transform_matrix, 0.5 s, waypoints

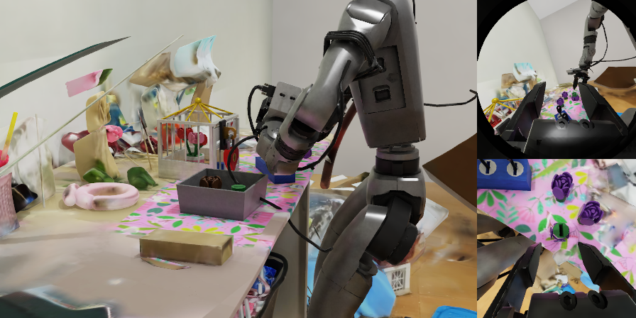R 142 -275 56, 49 29 -82, 52 -86 0, 57. L 171 0 178, 6 -95 31, -94 -16 -30, 52. Camera -66 1226 368, 26 -94 -24, -96 -26 0
right matrix: 0.704 0.517 0.487 0.142 0.425 -0.856 0.294 -0.275 0.569 0.000 -0.823 0.056; gripper: 0.057
left matrix: -0.333 -0.941 0.058 0.171 0.276 -0.156 -0.949 0.000 0.902 -0.300 0.311 0.178; gripper: 0.052

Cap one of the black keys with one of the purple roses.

right matrix: 0.703 0.517 0.488 0.146 0.430 -0.856 0.287 -0.276 0.566 0.008 -0.824 0.052; gripper: 0.058
left matrix: -0.328 -0.943 0.061 0.171 0.272 -0.156 -0.949 0.001 0.905 -0.294 0.308 0.176; gripper: 0.053
